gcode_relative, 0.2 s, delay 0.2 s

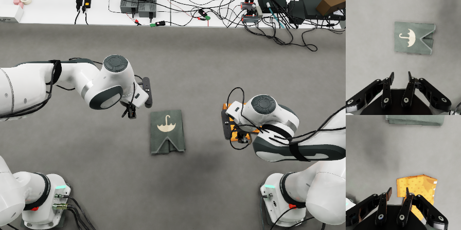R 249 -325 103, 6 -8 -99, 100 7 5, 49. L 332 157 162, 0 0 -100, -99 -17 0, 50. Camera -49 4 1023, 39 -3 -92, -1 -100 3

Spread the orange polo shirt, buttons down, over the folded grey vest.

T1 G91 G1 X6.1 Y-20.3 Z-1.6 A-1.6 B2.0 C-0.4 S48.5
T2 G91 G1 X0.2 Y0.4 Z0.0 A0.0 B0.0 C0.0 S49.4
